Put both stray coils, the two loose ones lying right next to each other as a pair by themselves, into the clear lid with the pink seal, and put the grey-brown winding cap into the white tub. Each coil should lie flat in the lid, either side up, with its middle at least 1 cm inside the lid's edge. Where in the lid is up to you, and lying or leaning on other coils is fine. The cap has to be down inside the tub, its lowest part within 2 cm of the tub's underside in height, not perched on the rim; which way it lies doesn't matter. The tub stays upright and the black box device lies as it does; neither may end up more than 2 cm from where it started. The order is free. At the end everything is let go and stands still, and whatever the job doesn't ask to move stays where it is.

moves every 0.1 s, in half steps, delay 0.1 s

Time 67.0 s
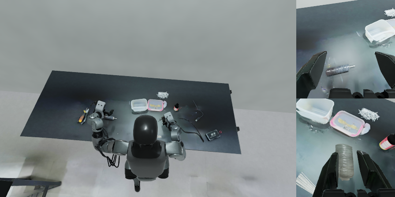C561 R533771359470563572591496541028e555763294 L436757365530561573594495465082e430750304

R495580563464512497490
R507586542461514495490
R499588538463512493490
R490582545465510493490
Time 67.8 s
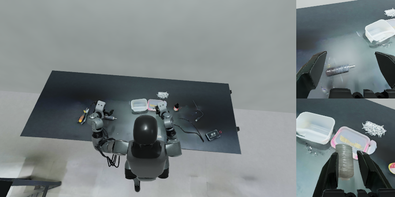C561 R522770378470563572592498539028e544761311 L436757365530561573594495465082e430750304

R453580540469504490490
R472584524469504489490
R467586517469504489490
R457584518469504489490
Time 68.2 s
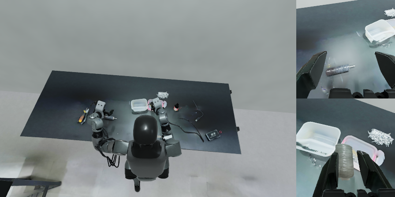C561 R514770386470562573592499539028e537759316 L436757365530561573594495465082e430750304

R436580521469500490490
R457584512469500487490
R454588506469498487490
R442586507471498486490
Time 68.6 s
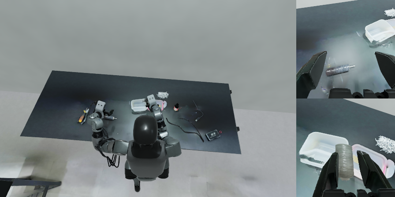C561 R504770392470561573593501537028e529755320 L436757365530561573594495465082e430750304

R423584510473494486490
R442586499473494484490
R457606489471494484490
R460618481471494484490
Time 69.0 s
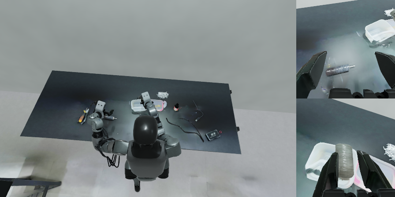C561 R495770398471561574593500536028e522751323 L436757365530561573594495465082e430750304

R456618480471490486490
R460614473471490486490
R469604468471490486490
R481602461471490486490
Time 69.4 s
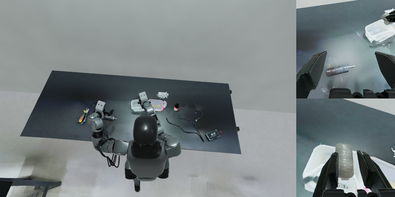C561 R490776401472561574594501535028e520748325 L436757365530561573594495465082e430750304

R486600457473490486490
R490598457473490486490
R492594456475490486490
R492596454473490484490
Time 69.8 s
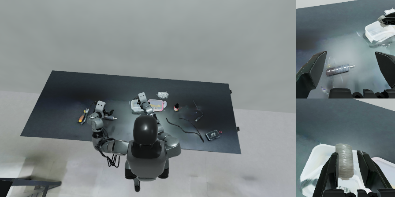C561 R489780401471561574594501535028e520747325 L436757365530561573594495465082e430750304

R492592454475490486490
R494596450471490484490
R496586454473492486490
R498584452471492484490
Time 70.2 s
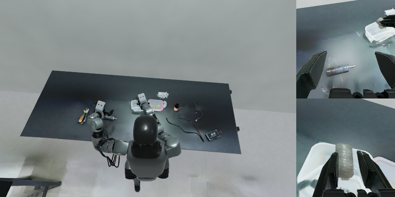C561 R488782401471561574593501536028e520746326 L436757365530561573594495465082e430750304

R498578452473492486490
R496576452473490486490
R496576452475490486490
R496578450473490486490
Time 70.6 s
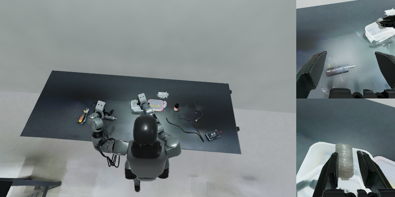C561 R488783402472562574594501535028e520746326 L436757365530561573594495465082e430750304

R496576452473492486490
R498572454475492488490
R503568458477494490490
R505556465481496492490
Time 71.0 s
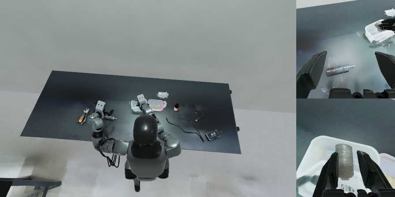C561 R487786400471565570593500538028e520745327 L436757365530561573594495465082e430750304

R504544472485496493490
R502532480490498495490
R501518490494500497490
R503514492494500497490
